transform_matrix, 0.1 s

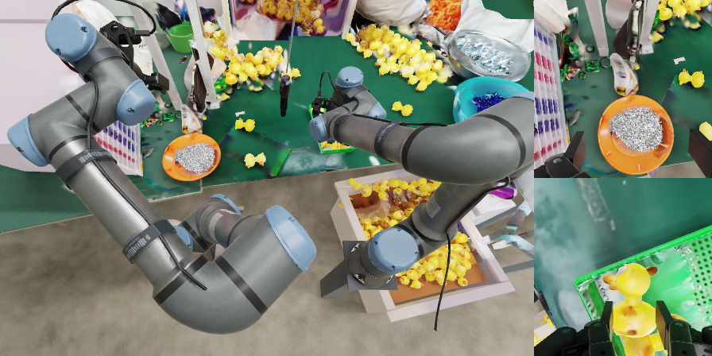R 476 -205 69, 0 0 -100, 98 -21 0, 39. L 376 370 418, 48 1 -88, 2 -100 0, 88. Camera -189 39 1001, 46 1 -89, 1 -100 0
right matrix: 0.213 0.977 0.001 0.476 0.977 -0.213 -0.002 -0.205 -0.002 0.001 -1.000 0.069; gripper: 0.039
left matrix: 0.879 0.016 0.476 0.376 0.014 -1.000 0.007 0.370 0.476 0.000 -0.879 0.418; gripper: 0.088

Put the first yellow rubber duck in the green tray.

right matrix: 0.208 0.978 0.001 0.476 0.978 -0.208 -0.002 -0.201 -0.002 0.001 -1.000 0.071; gripper: 0.040
